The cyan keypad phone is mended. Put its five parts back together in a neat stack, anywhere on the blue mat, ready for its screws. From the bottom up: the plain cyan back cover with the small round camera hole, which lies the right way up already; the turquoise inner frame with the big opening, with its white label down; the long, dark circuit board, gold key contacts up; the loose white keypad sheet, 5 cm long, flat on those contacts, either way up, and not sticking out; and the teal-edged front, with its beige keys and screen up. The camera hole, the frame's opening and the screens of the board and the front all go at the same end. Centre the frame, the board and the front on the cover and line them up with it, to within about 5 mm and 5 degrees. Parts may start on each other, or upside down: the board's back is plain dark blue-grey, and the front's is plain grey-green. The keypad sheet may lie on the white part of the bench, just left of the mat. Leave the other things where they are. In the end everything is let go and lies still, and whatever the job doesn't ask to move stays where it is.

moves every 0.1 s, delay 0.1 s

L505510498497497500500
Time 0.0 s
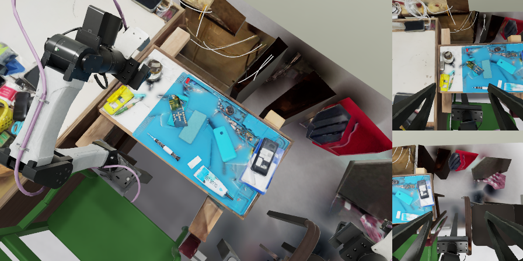C576 R597667224531587538576501435090 L459668337528589537578501438090

L509521495494493500500
L514533493491489500500
L517536494491485499500
L516530498493485499500
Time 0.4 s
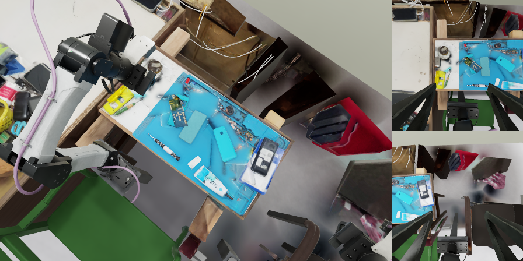C576 R597667224531587538576501435090 L461676333525592530581497441090

L517530500494483499493
L518532500493481499493
L516530500494483499500
L516531500493481499500
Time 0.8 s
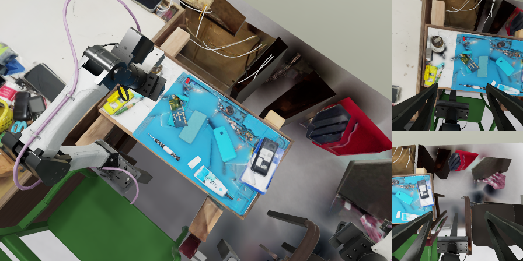C576 R597667224531587538576501435090 L466688330520595524588494452084

L517532499493480500500
L515528499494482500500
L516532498493482501494
L516533498494480501494
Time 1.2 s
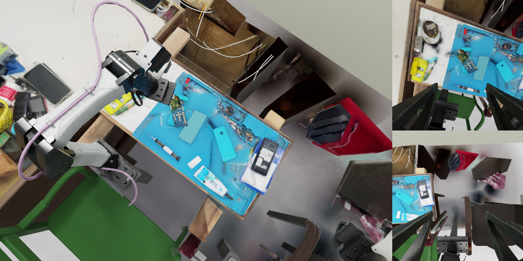C576 R597667224531587538576501435090 L471698328515597518594492467082

L514529498495483501500
L515532496494481501500
L516533497494479501500
L513528497495483502500
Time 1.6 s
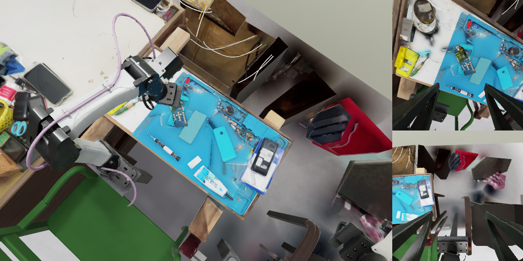C576 R597667224531587538576501435090 L475708326510599512598492482078

L514531496494482503495
L514531496494481503495
L512528495495483503500
L509527494495483503500
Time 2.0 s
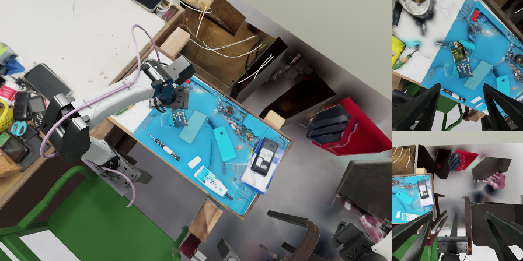C576 R597667224531587538576501435090 L480717325506600507600495498074

L508522495496485502500
L508521495496486502500
L507520495496488503500
L505517494496490502500
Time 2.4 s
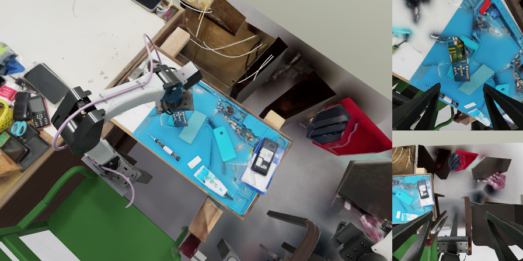C576 R597667224531587538576501435090 L483724324503600504599497511074

L503514494496491502500
L502512495496492502500
L502512494496493502500
L502512493496494503500
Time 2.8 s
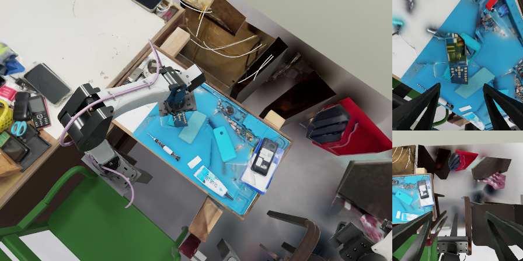C576 R597667224531587538576501435090 L485728324501600503598498519074

L502511493497494502500
L501509494497495502500
L500507495497496502500
L498506495497498502500
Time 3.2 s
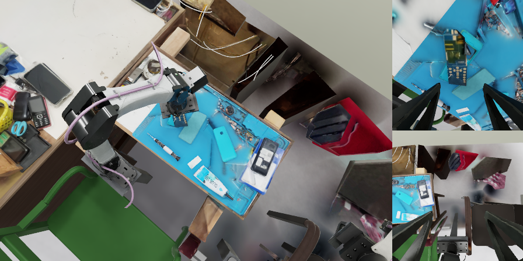C576 R597667224531587538576501435090 L486730323501600502597499523074

L498505495497499502500
L498503496498499502500
L497503495498499502500
L498503496498499502500
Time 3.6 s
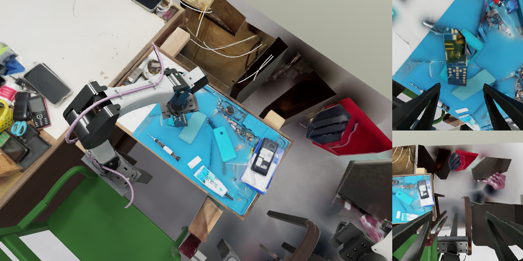C576 R597667224531587538576501435090 L486731323501600501597499524074

L498502497
L498502498
L498500498
L498499499
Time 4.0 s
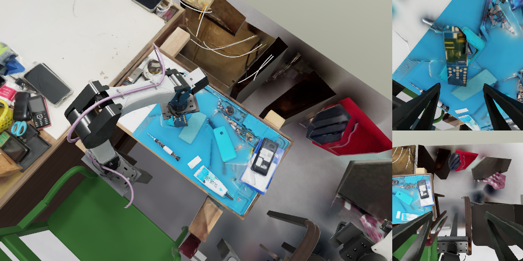C576 R597667224531587538576501435090 L486731322500600500597500525074

L498499499
hold
hold
hold
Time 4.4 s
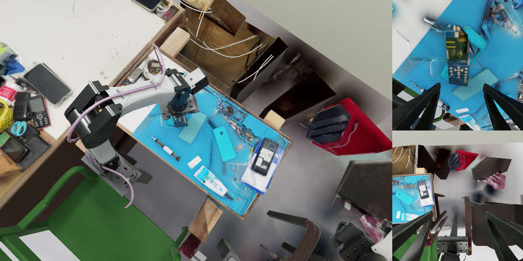C576 R597667224531587538576501435090 L486731322499600500597501525074

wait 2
L499508500
L497515500
L496520499
L498518500500501499500
L501515503
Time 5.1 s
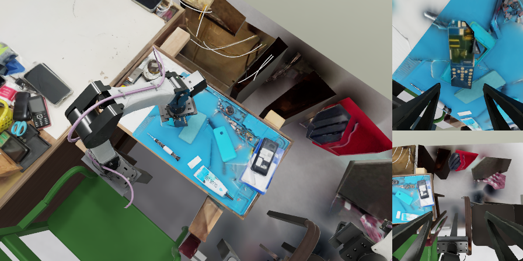C576 R597667224531587538576501435090 L484735320498600498597503525074

L503513504
L502513503
L501513503
L501513503
